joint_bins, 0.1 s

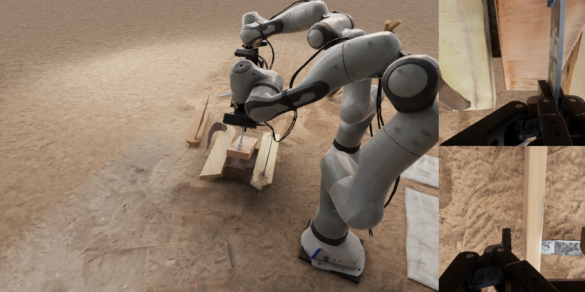R joints -20 27 -6 -88 0 108 74, 590 -537 221, -13 1 -99, 98 -14 -13, 62. L joints 29 -25 -50 -141 -43 124 88, 417 15 259, 4 -31 -95, 99 16 -1, 4. Camera 110 861 943, 34 -67 -66, -89 -45 -1

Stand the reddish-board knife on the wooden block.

128 129 128 128 128 128 128 181 125 129 137 120 113 130 146 0
